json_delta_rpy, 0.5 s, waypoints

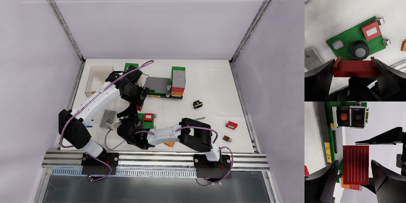R 238 128 168, 95 28 -16, 16 3 99, 61. L 269 109 180, 31 -26 -92, -47 -88 9, 72. Camera -173 12 956, 50 1 -87, 2 -100 -1

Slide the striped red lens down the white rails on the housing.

{"right": {"position": {"x": -23.8, "y": -11.2, "z": 8.4}, "rotation": {"roll": 0.9, "pitch": 0.0, "yaw": -0.5}, "grip": 0.69}, "left": {"grip": 0.35}}
